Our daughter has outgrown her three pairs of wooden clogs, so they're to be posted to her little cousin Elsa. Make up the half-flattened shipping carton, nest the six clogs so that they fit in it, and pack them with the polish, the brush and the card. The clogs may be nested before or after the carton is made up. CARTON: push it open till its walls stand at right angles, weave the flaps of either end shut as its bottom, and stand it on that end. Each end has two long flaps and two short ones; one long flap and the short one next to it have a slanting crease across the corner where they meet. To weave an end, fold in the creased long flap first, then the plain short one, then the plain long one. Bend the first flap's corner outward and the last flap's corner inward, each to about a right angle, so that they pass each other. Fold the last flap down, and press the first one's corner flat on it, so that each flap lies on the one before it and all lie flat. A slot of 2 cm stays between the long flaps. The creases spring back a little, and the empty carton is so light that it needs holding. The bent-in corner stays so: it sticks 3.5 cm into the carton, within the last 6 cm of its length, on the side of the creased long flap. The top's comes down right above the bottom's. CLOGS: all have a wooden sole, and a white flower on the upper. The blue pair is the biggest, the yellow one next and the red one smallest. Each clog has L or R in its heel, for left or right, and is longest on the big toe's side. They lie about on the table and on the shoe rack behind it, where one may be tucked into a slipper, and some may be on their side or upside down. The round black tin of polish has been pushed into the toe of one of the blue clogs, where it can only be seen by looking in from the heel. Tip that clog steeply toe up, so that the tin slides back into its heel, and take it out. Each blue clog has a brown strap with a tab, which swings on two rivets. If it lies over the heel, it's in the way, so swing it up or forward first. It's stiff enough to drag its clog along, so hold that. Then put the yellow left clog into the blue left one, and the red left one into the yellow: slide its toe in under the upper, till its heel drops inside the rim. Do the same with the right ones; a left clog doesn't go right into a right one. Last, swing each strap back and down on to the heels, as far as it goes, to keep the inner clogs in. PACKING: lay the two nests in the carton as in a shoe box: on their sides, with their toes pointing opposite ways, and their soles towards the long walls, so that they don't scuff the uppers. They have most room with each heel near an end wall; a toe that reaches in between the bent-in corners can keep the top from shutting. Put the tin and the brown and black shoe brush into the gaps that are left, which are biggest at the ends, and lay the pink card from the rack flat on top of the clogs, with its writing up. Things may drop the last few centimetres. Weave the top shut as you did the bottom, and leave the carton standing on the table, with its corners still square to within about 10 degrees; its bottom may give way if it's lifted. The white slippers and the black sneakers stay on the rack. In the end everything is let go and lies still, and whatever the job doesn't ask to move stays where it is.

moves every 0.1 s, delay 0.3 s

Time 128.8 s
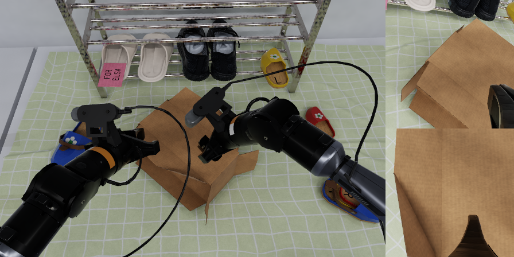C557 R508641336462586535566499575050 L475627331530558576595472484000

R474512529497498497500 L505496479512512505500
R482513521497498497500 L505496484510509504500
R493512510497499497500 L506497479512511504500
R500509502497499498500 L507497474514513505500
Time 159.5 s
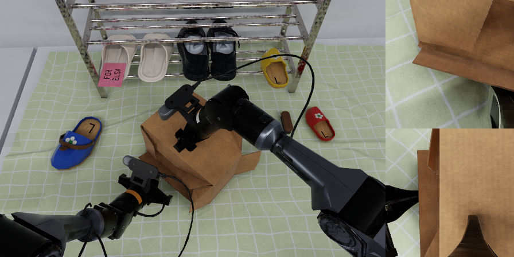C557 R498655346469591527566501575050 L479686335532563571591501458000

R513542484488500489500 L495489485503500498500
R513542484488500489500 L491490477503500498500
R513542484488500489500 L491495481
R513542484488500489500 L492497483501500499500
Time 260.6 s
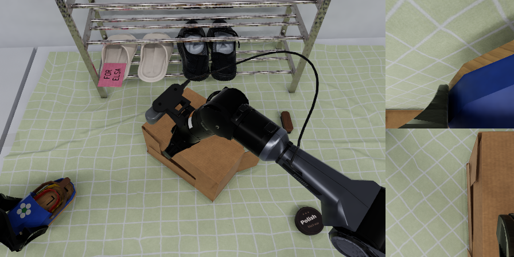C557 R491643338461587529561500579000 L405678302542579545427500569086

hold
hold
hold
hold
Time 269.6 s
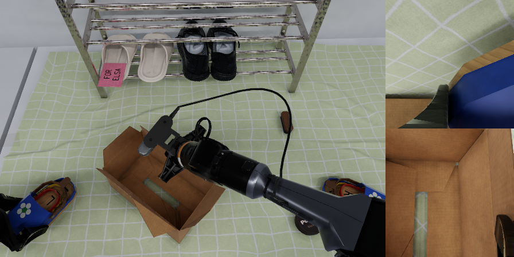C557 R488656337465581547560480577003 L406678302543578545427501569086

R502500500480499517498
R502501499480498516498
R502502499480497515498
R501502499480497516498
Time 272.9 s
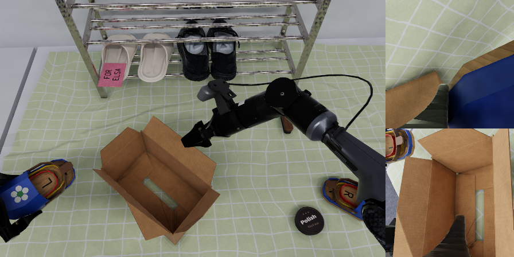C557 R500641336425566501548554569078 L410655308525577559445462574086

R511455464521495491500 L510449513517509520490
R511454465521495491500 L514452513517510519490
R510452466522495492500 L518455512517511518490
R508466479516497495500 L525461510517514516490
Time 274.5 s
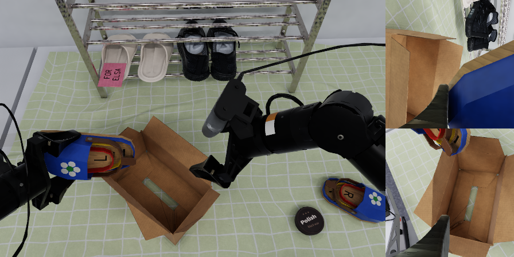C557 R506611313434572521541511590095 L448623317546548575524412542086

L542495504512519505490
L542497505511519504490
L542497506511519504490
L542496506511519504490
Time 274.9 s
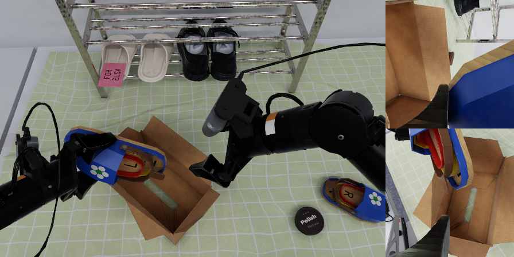C557 R506611313434572522541511590095 L463621316562542566538410521086

L539494506511518504490
L528492505509512503490
L523493508507507501490
L520494511505503500490
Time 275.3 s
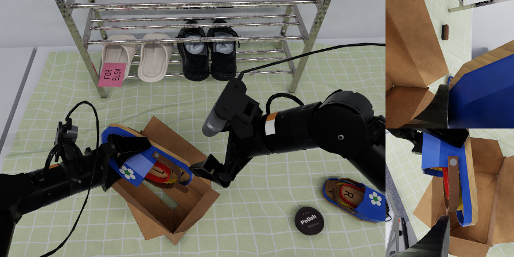C557 R506611313434572522541511590095 L478623317575541552546411503086

L519494513504501500490
L515494512504500500490
L512493510504500500490
L510494509503499499490
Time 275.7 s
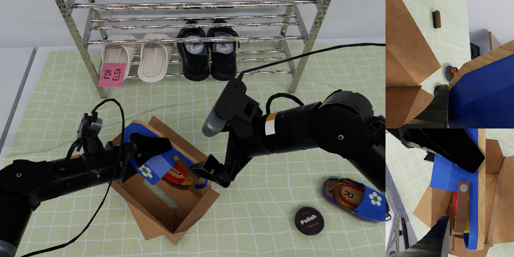C557 R506611313434572522541511590095 L486622318580540544548412493086

L510493509503499499490
L509493509503499499490
L509493509503499500490
L508494508503499500490
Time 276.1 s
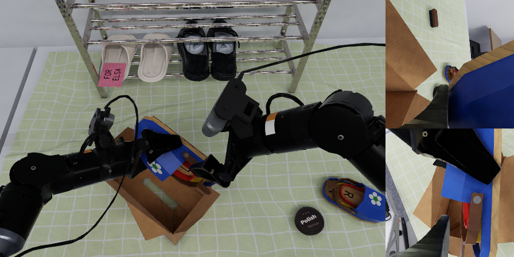C557 R506611313434572522541511590095 L490622319581540543548413491086

L505494507503499499490
L502494506502498499490
L501494505503498499490
L501494505502498499490
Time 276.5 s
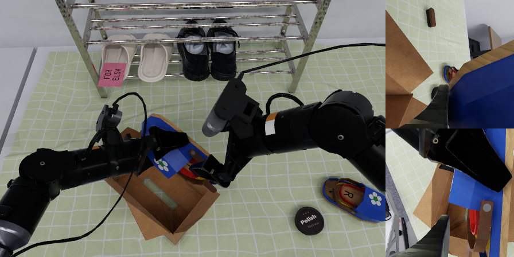C557 R506611313434572522541511590095 L493622320581540542548413489086

L500494505502498499490
L500494505502498499490
L500494504
L500496503
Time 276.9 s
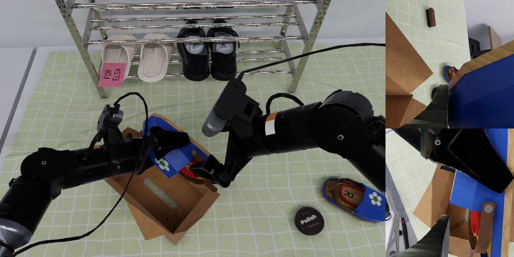C557 R506611313434572522541511590095 L494622321582540542548413489086

L500498501
hold
hold
hold
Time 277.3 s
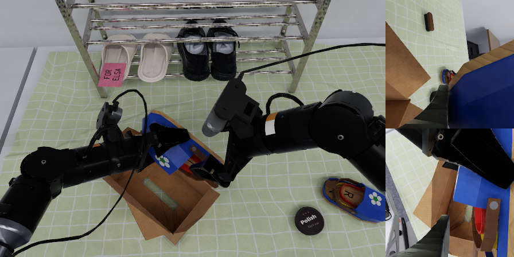C557 R506611313434572522541511590095 L494621322581538544548413488086

R490505500498501498500
R483509501497501496500
R478511501496501495500
R480512502496501495500
R486510501496501496500
R490509501497500497500
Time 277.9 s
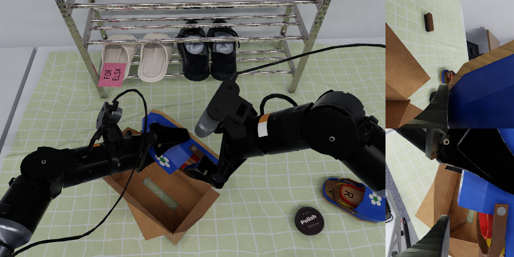C557 R503612313435573521542511590095 L494621322581538544548413488086

R492509501
R492509501
R492509501
R492509502
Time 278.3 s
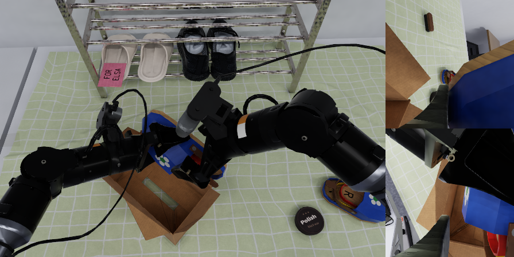C557 R498615313438576520544513589095 L494621322581538544548413488086

R492509503
R493508503
R495508503
R496506502
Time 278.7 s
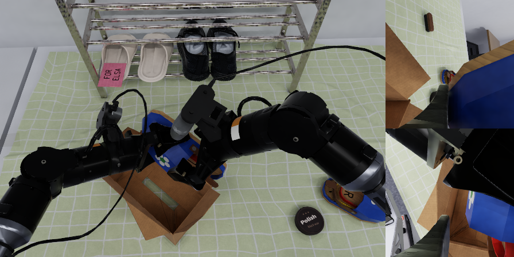C557 R497616313438576519544513589095 L494621322581538544548413488086

R497505501
R497505501
R497505501500500499460
R498504501500500499460
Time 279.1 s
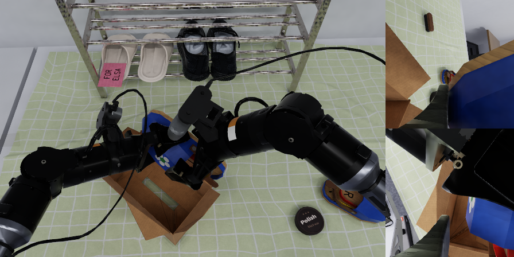C557 R496617313438576519544513589095 L494621322581538544548413488086

R499502501500500500460
R499501500500500500460
R500501500500500500460
R500501500500500500460
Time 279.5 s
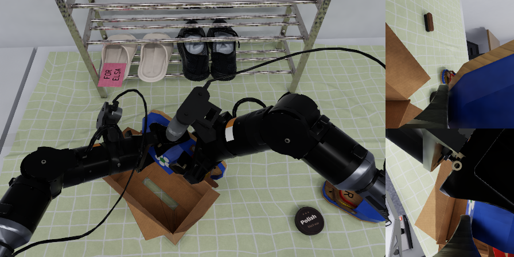C557 R495618314439577519544513589063 L494621322581538544548413488086

hold
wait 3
L500500500500500500514
L500500500500500500514
L501500500500500500512
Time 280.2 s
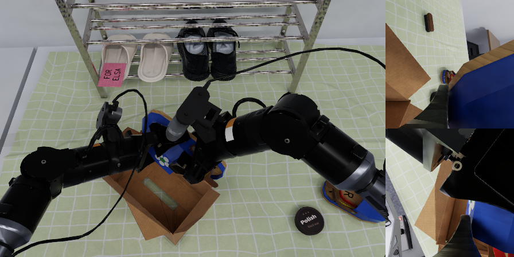C557 R495618314439577519544512589063 L493621322581538544548413488086

R500496500
R499496500
R499496500
R500496500
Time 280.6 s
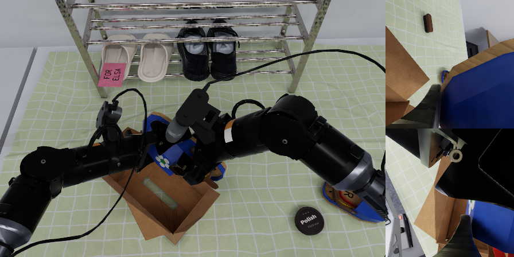C557 R495620314439577519544513589063 L494620322581538544547413488099

R500496500 L488496493
R499496500 L475490486
R500497500 L477491486
R500497500 L474491485500499502500
R501497501 L469490485501498504500
R501497501 L469490486501498504500
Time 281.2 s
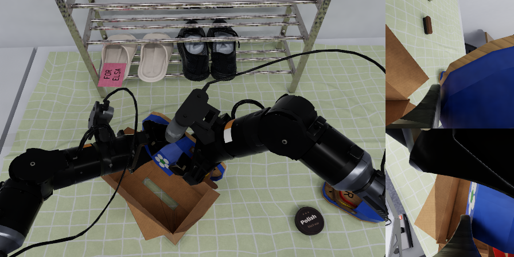C557 R495620314439577519544513589063 L490618321581537546547413488099

R501498501 L465492490502494508480
R500498500 L461495493502490511480
R500498500 L465498496502490511489
R500498500 L464508499500489512500
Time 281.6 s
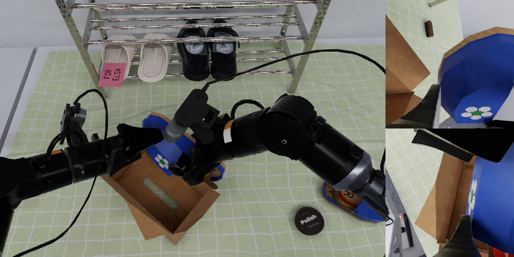C557 R495620313439577519544513589063 L481613316579537549549414487095

L461518502498488513500
L468518503497490511500
R491505507503504496490 L468523504496489512500
R483512514505508492490 L466528504495488513500
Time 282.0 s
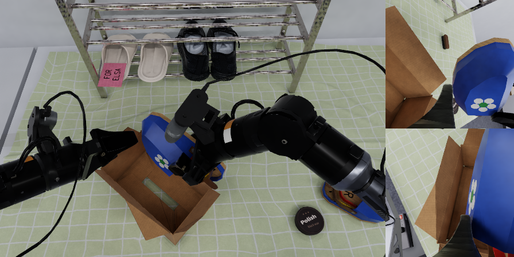C557 R495620313439577519544513589063 L470611315569544558559420490079

R483514515505509492490 L468526504495489511500
R482520518505511490490 L464529504494487512500
R480521519506512489490 L461530504494486513500
R483517516506510490490 L465527503495488511500
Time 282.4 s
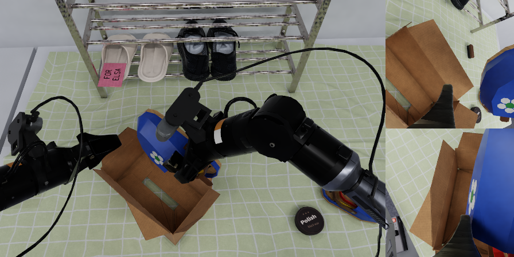C557 R492621316443579524548508587063 L461616316556553564570428499079

R483518517506511490490 L462527501495488512500
R482519519506512489490 L459527499495487513500
R485516517506511490490 L463524498496488512500
R493512510504507493490 L461524497495488513500
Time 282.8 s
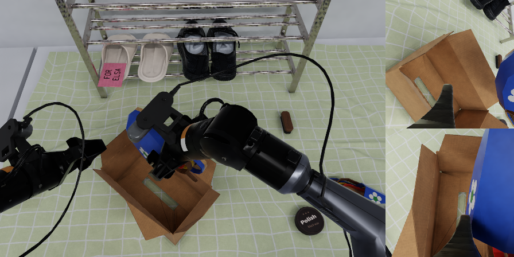C557 R485627321455582535557496582063 L451623317542562567577437510079

R500506505502504496490 L458524495495487514500
R503501502 L462521495495489512500
R503499502 L460521493495488513500
R503500501 L457521491495488515500
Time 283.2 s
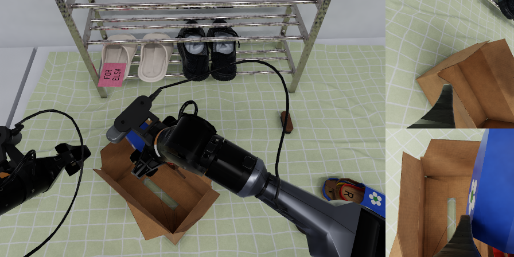C557 R480632325466584543563487576063 L440629316526568568583448521079

R503500501 L462519491495489513500
R502500500 L460518489495489514500
L457517486495488515500
L462515487495490513500
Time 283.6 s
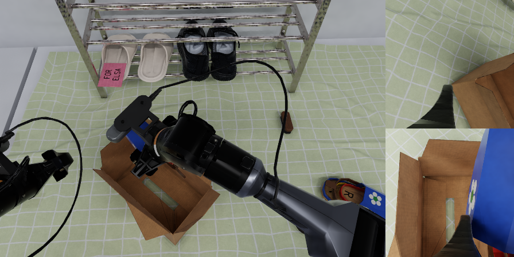C557 R480632326466583544564486576063 L429634314508574567586461532079

L462514486495490513500
L463513485495491513500
L464512485495491513500
L474509488496493510500
